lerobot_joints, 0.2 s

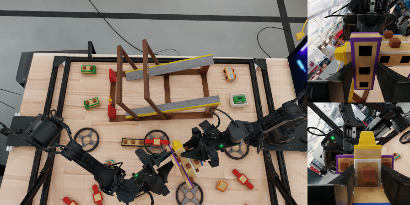R joints 15 90 20 71 -2 45, -106 -75 194, -28 96 0, 67 19 -71, 31. L joints -33 125 69 54 -70 41, -126 -34 189, 61 -79 -1, -59 -45 -67, 31. Camera -289 24 1029, 40 0 -92, 2 -100 1
{"right_j1.pos": 14.9, "right_j2.pos": 90.5, "right_j3.pos": 19.7, "right_j4.pos": 70.8, "right_j5.pos": -1.6, "right_j6.pos": 44.5, "right_grip.pos": 39, "left_j1.pos": -32.8, "left_j2.pos": 124.5, "left_j3.pos": 69.3, "left_j4.pos": 53.8, "left_j5.pos": -70.3, "left_j6.pos": 40.8, "left_grip.pos": 39}

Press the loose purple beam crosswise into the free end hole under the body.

{"right_j1.pos": 15.1, "right_j2.pos": 90.5, "right_j3.pos": 19.7, "right_j4.pos": 71.0, "right_j5.pos": -1.6, "right_j6.pos": 44.4, "right_grip.pos": 16, "left_j1.pos": -32.1, "left_j2.pos": 124.4, "left_j3.pos": 69.6, "left_j4.pos": 53.4, "left_j5.pos": -69.5, "left_j6.pos": 41.1, "left_grip.pos": 15}
